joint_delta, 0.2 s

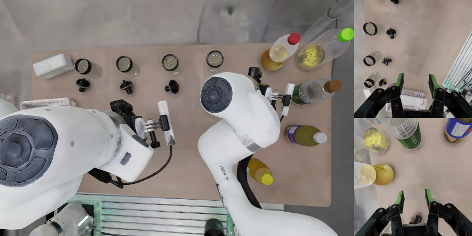R joints 20 1 -6 -125 -32 123 135, 542 -364 121, 13 -42 -90, -97 13 -20, 45. L joints -11 12 -41 -80 8 91 28, 424 -36 324, 1 -2 -100, -97 -23 0, 52. Camera 449 -206 852, 1 14 -99, 0 -99 -14

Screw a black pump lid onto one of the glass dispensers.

R492495492491560540477501 L482537506496530556426530
